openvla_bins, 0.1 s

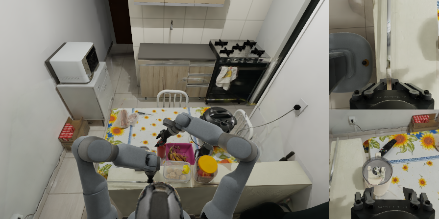R -58 225 1102, -57 53 63, 12 -71 70, 62. L -92 487 1077, -5 70 71, 1 -71 70, 10. Camera 1313, 3 -70 -72

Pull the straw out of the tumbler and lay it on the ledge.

128 128 128 128 128 128 156 128 133 132 127 128 128 0
